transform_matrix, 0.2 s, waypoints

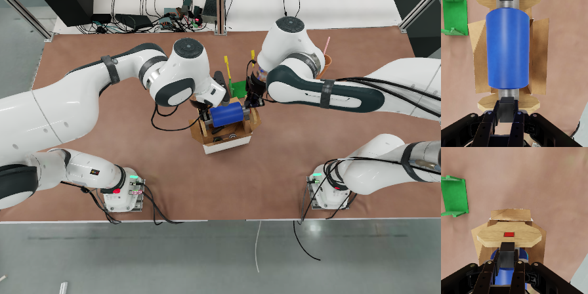R 267 -104 322, -5 16 -99, -96 -26 1, 25. L 216 81 322, 0 -2 -100, -97 -25 0, 25. Camera -151 9 1051, 30 1 -95, -1 -100 -1
right matrix: 0.259 -0.965 -0.049 0.267 -0.952 -0.263 0.157 -0.104 -0.164 0.006 -0.986 0.322; gripper: 0.025
left matrix: 0.253 -0.968 0.001 0.216 -0.967 -0.253 -0.021 0.081 0.021 0.004 -1.000 0.322; gripper: 0.025

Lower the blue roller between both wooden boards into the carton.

right matrix: 0.261 -0.965 -0.039 0.262 -0.946 -0.263 0.191 -0.099 -0.195 -0.013 -0.981 0.321; gripper: 0.000
left matrix: 0.255 -0.967 -0.002 0.215 -0.967 -0.255 -0.023 0.086 0.021 0.008 -1.000 0.320; gripper: 0.000
